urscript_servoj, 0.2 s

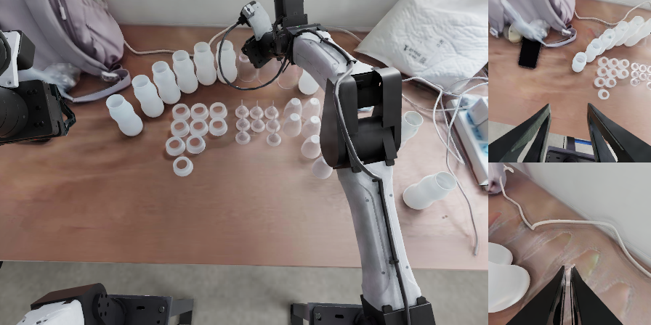R joints 14 158 136 -20 -26 -23, 644 7 35, 54 59 -60, 74 -67 1, 10. L joints 12 67 70 -63 0 0, 272 289 229, 49 11 -86, 21 -98 0, 52. Camera 50 -10 564, 43 2 -90, 4 -100 -1
servoj([0.2415, 2.7553, 2.3758, -0.3528, -0.4596, -0.3948]) # right
rq_move(229) # right
servoj([0.2071, 1.1690, 1.2297, -1.1060, -0.0022, 0.0001]) # left
rq_move(119) # left

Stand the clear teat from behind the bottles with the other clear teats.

servoj([0.2488, 2.7923, 2.3884, -0.3665, -0.4440, -0.3873]) # right
rq_move(234) # right
rq_move(118) # left
